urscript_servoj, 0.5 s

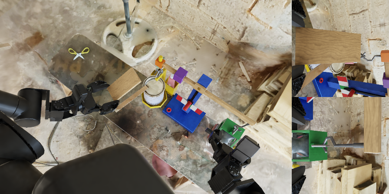R joints -2 -42 32 -121 -64 28 -53, 448 -188 218, 76 -1 -65, -3 -100 -1, 81. L joints 20 84 -48 -109 48 -34 22, 325 316 216, 82 -32 -47, -39 -92 -7, 72. Camera 148 18 995, 29 21 -93, 58 -81 0
servoj([-0.0325, -0.7254, 0.5611, -2.1032, -1.1231, 0.4921, -0.9244]) # right
rq_move(3) # right
servoj([0.3478, 1.4649, -0.8424, -1.9110, 0.8403, -0.5889, 0.3859]) # left
rq_move(32) # left

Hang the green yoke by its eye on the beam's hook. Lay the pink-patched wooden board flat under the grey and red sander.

servoj([-0.0619, -0.8676, 0.4066, -2.2212, -1.5436, 0.7076, -0.8631]) # right
rq_move(1) # right
servoj([0.3155, 1.2431, -0.8361, -1.7924, 0.3102, -0.6007, 0.6295]) # left
rq_move(159) # left
